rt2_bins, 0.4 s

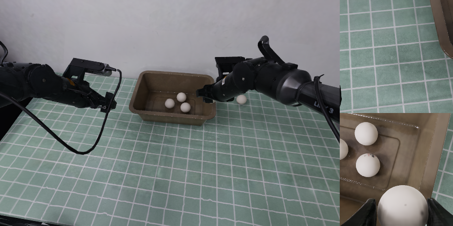R 444 -93 143, 47 21 -86, 29 -95 -7, 39. L 355 252 168, 54 -7 -84, -13 -99 0, 100. Camera 34 -11 558, 61 8 -78, 14 -99 0

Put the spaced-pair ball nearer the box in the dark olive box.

0 157 211 105 145 111 140 168 128 128 128 128 128 128 0
